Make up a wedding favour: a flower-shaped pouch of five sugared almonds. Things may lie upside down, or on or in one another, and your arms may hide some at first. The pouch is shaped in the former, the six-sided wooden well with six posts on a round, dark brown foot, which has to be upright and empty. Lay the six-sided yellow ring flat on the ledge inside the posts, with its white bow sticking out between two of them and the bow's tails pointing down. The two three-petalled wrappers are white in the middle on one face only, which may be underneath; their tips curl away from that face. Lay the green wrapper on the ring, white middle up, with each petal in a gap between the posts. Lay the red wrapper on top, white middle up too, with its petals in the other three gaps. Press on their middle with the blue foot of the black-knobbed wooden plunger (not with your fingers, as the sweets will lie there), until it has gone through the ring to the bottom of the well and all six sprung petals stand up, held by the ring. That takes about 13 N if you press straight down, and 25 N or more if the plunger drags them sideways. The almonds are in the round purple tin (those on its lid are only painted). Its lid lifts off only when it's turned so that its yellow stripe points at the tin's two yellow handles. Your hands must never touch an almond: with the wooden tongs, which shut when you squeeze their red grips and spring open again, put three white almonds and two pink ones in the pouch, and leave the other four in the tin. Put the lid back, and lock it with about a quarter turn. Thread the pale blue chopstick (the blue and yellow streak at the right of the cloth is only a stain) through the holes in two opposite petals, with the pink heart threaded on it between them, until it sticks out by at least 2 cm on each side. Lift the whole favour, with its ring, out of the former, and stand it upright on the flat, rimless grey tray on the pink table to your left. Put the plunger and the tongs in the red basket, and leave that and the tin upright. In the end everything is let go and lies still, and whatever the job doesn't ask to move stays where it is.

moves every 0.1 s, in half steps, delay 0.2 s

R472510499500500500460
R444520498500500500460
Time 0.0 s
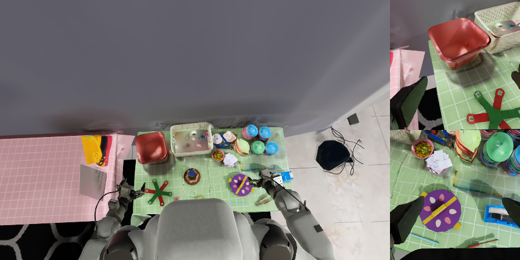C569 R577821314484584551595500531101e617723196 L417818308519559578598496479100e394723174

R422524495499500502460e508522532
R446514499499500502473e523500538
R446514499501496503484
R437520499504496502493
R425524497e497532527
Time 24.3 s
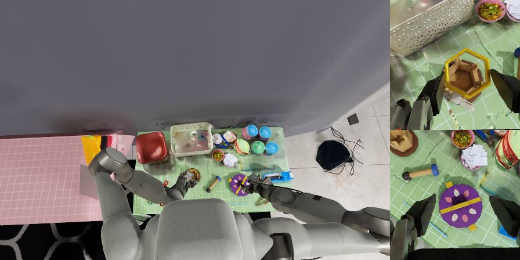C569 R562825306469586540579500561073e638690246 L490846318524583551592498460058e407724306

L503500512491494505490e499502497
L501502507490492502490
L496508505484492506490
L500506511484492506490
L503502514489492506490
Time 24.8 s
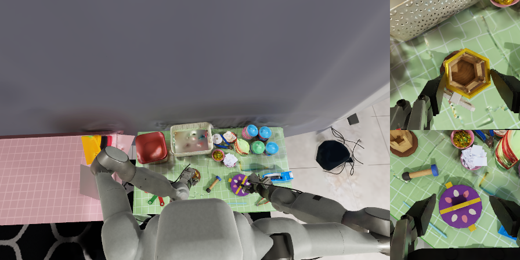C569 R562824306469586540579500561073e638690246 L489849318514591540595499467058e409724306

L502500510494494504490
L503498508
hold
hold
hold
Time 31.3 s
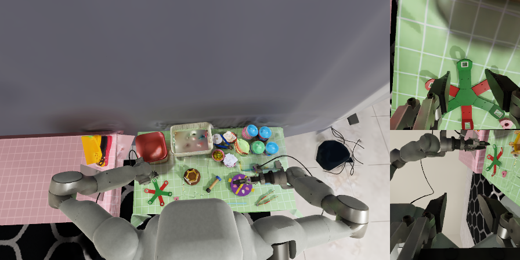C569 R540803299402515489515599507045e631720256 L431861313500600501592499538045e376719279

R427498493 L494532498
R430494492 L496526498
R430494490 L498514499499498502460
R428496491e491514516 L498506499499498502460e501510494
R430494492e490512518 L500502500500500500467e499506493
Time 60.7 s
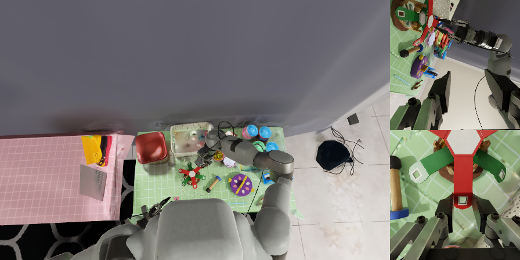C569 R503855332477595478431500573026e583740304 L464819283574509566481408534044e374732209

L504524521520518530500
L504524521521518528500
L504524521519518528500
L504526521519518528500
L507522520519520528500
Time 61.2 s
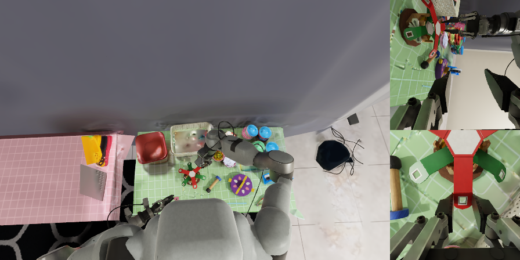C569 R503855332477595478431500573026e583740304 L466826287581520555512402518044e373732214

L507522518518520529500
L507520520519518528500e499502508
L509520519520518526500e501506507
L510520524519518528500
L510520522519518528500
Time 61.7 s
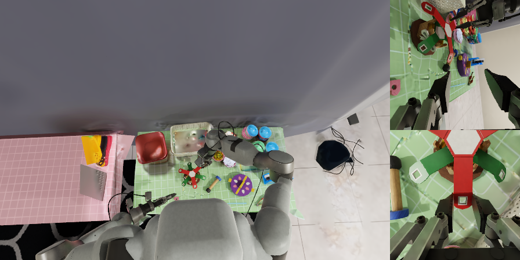C569 R503855332477595478431500573026e583740304 L467834290583534545539408498044e372733218

L511518520521518526500
L510520517519518528500
L512520518519520528500
L514518519520520526500
L511520520520518526500
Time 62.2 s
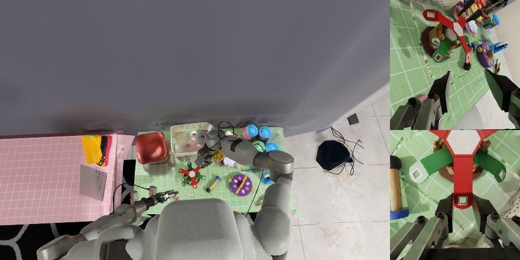C569 R503855332477595478431500572026e583740304 L469841295578549539560424475044e372734222

L514518517517518527500
L514518517517520527500
L516518518520520526500
L514522519520518526500
L512510507509512515500
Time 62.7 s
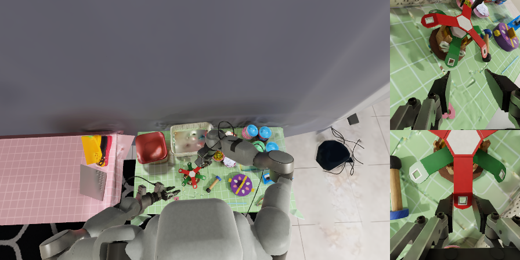C569 R503855332477595478431500572026e583740304 L470848299570563535571448452044e373736226

L512506507508510512500
L507514509512512518500e510514502
L511512509511512515500
L509504508506506507500
L505504509506506507500
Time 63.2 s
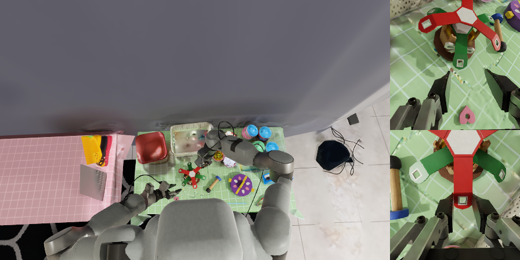C569 R503855332477595478431500572026e583740304 L471852301562570535572466439044e375739228

L507510505508508512500
L508510506509508515500
L511508505508510512500
L511504505506508507500
L505502504
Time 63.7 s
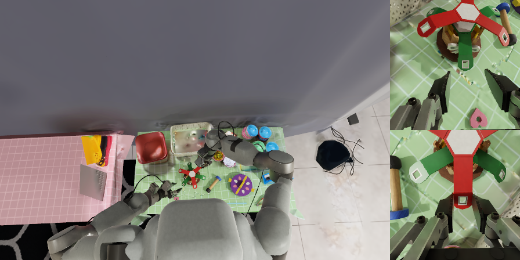C569 R503855332477595478431500572026e583740304 L472855303557574536571478433044e376741229

hold
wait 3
L510512507498500504500
L519522512
L522520514497500501500
L509518508497500503500
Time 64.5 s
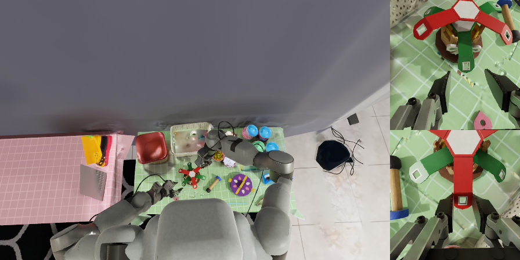C569 R503855332477595478431500572026e583740304 L474857305555576535570481431044e377743231

L508514508
L508514508
L508514506
L507512505
L506508502
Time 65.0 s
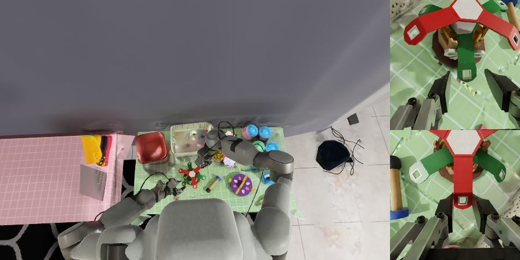C569 R503855332477595478431500572026e583740304 L477861307554577534570481431044e381747233

L502504501499500502460
L500500500499500502460
L500498500500502500468
L502496501501502498474
L501498503501500498474
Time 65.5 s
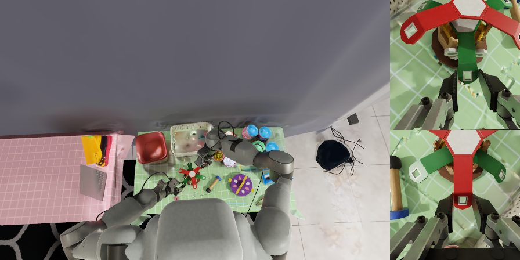C569 R503855332477595478431500572026e583740304 L478862307554577534570481431026e382749233

L500500500500500500474
L498500499502502501490
L498500499502504501490
L498500499503506499490
L497500501503506499490
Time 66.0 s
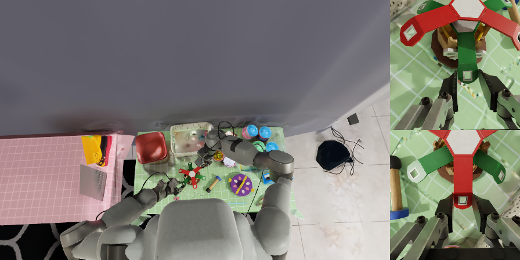C569 R503855332477595478431500572026e583740304 L478862307554577534569482430026e382749234

L496502500502504505490
L496500500503500512490
L500496500505500513490
L503494497505502513490
L503496497505502513490
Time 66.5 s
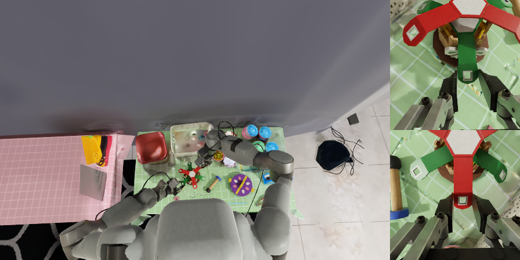C569 R503855332477595478431500572026e583740304 L477863308551579535569487429026e382748234

L505496498503500512490
L505496498503500512490
L505496498505500513490
L505496498504502506490
L506496496
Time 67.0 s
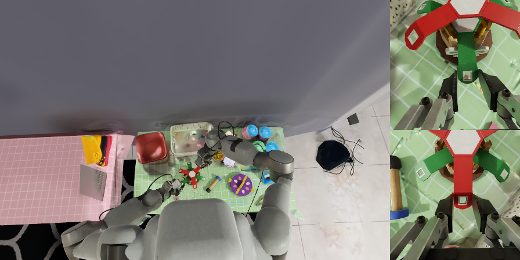C569 R503855332477595478431500572026e583740304 L476862308540583538570499429026e383749234

hold
hold
hold
hold
hold
hold
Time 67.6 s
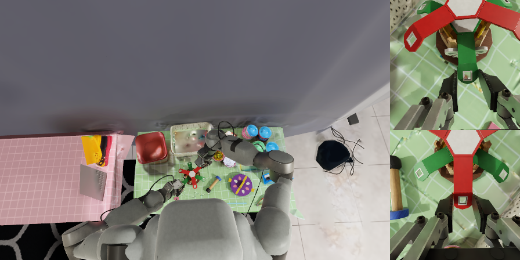C569 R503855332477595478431500572026e583740304 L476862307539583539570500428026e383750234

L502500501500500500516
L502500501500500500516
L502500501500500500514
L501500503500500500505
hold
hold
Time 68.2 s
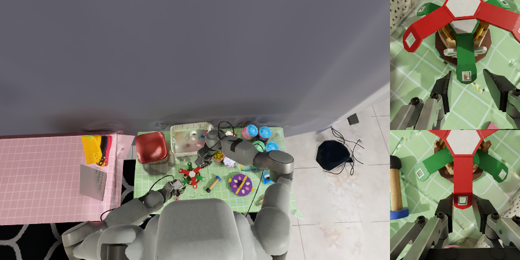C569 R503855332477595478431500572026e583740304 L477862307540583538569500428041e383749233

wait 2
R499510497 L489478491
R498518495499502502490 L483458484
R499518493 L485458485
R502514494 L491464490
R498510499 L489470489
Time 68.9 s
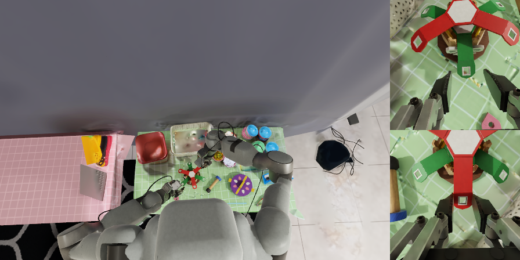C569 R503857331476595478431500573026e583741304 L475857306539584538569501428041e380746232

R499510497 L491474492
R501510498 L492478492
R501508498 L493482495
R501506498 L493486495
R498506499 L495488496
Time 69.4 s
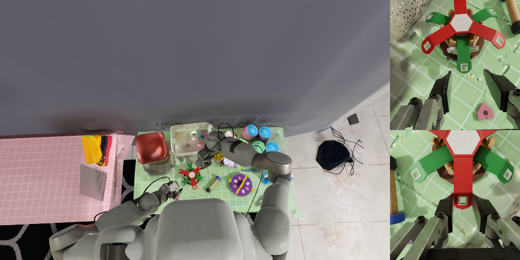C569 R503859331476595478432500573026e582742303 L473851303540583538569500428041e376741231

R500508500 L496492498
R501510498
R501512498
R499512497 Le495494511
R501508498 Le495496511
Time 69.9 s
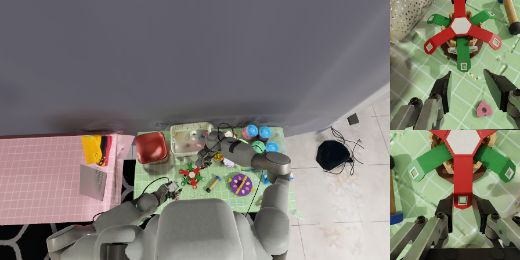C569 R503861331476595478432500573026e581743303 L472849303540583538569500428041e375740230

R501504498
hold
hold
hold
hold
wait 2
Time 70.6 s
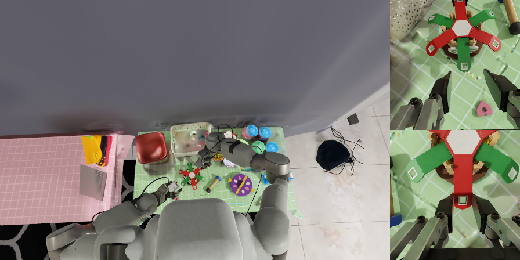C569 R503862331476595478432500573026e581743303 L472849303540583538569500428041e375739231

hold
R502500501500502500517 L531500498503498497500
R502500501500502500517 L561500495507496494500
R502500501500500500514 L570502489506498492500
L566504489506498492500
L566506493508496492500
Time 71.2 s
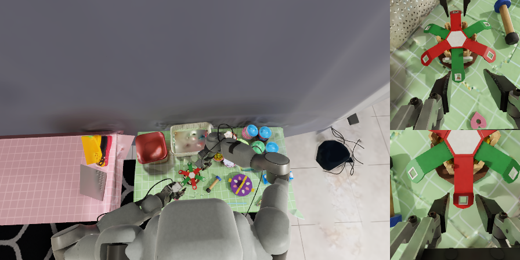C569 R503862331476595478432500573039e581743303 L479848303541581542570501429041e378743231

L563506490506498492500
L563508490505498493500
L566510493507496494500
L566508489508498492500
L559522488508498492500
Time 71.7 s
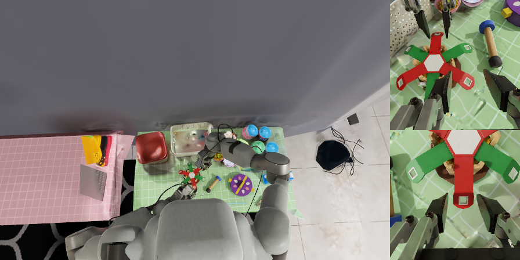C569 R503862331476594478432500573042e581743303 L496848302545575549573501431041e386752229

L560532493508498492500
L555534489505498493500
R506470507 L536546491507496494500e549530482
R512442512 L529560493507496494500e550530480
R511426520 L524572490504498495500
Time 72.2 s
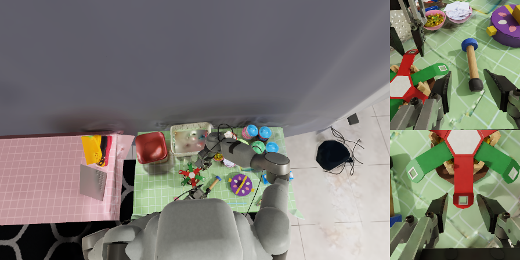C569 R503862331476594477432500573042e581743303 L512852302550566556574500433041e397761227

R502454510 L510546498
R525476493500498500500 L497522497
R551486476500494500500 L498504499
R562486476500494500500
R557492472500492500500
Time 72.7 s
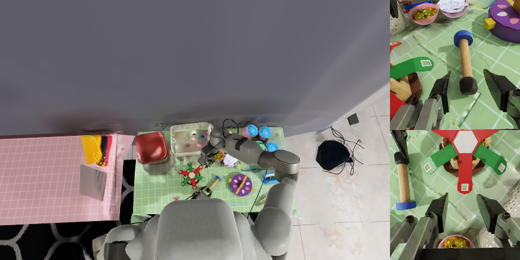C569 R509850332476595478431500573042e589737303 L516861301551563558575500434041e405766225

R558498470500492500500
R563502468500492500500
R565504465500492500500e545494465
R563504464500492500500e544494462
R561502463497492501500
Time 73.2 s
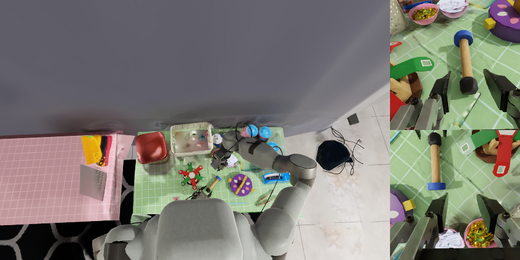C569 R526849327478595477427500568042e602732297 L516862301551563558575500434041e405766225

R533500479
R536504481500496500500
R551504472500494500500
R571506465498494499500
R536504476
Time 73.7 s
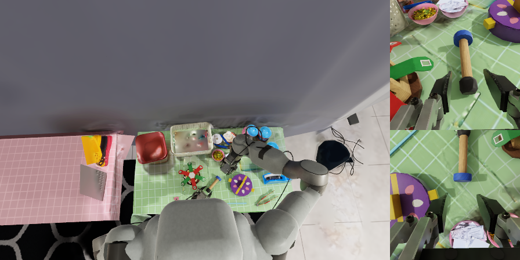C569 R539850321479595476423499564042e610730290 L516862300551563558575500434041e405766225

R536502476500496500500
R549502471500492500500
R564504466499494497500
R536504476
R526502479499496502500
